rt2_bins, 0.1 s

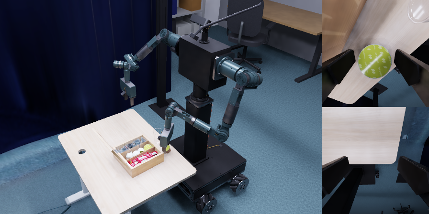R 424 -276 158, 0 0 -100, -1 -100 0, 79. L 411 170 38, 4 -5 -100, -79 -62 0, 68. Camera 1211 1300 1300, -46 -68 -56, -83 56 0

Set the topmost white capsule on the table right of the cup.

0 128 128 128 128 128 128 0 128 128 128 128 128 128 38
